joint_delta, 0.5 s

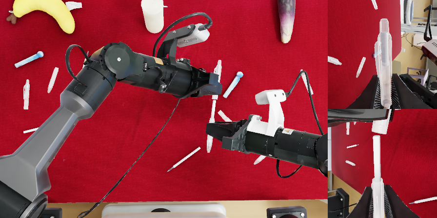R joints 7 80 -37 69 50 -39, 248 -108 211, 20 79 -58, 12 -61 -78, 10. L joints -32 123 -97 -62 59 5, 328 -108 221, -14 -83 -54, -7 -53 84, 10. Camera 257 -10 853, 5 0 -100, -2 -100 -1

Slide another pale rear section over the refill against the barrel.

R500500500500501500490 L497485524495498508490
